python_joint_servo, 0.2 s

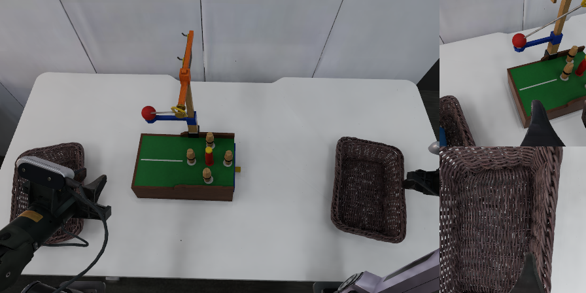R joints -52 108 -69 23 52 -53, 277 -547 116, 27 16 -95, -20 -96 -22, 55. L joints -18 34 -30 -2 32 2, 220 232 320, 80 -27 -53, -32 -95 0, 37. Camera -20 -15 884, 48 -1 -88, -1 -100 1
right.servo_j([-0.908, 1.889, -1.200, 0.405, 0.913, -0.917])
right.gripper.move(0.055)
left.servo_j([-0.314, 0.597, -0.532, -0.031, 0.559, 0.037])
left.gripper.move(0.037)

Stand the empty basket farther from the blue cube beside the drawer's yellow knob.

right.servo_j([-0.970, 1.919, -1.205, 0.453, 0.990, -0.948])
right.gripper.move(0.056)
left.gripper.move(0.038)
